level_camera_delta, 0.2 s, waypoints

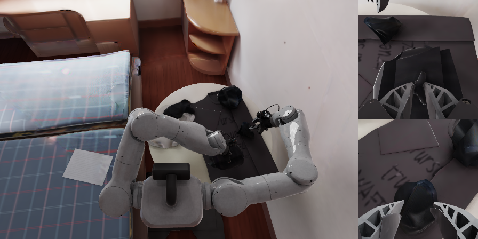R 428 1059 503, -43 86 25, 50 0 87, 43. L 254 1019 335, 48 87 15, 29 1 -96, 13. Camera 1200, -1 89 46, 100 1 0

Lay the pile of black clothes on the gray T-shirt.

R500500500500500500501 L509503489499503499487
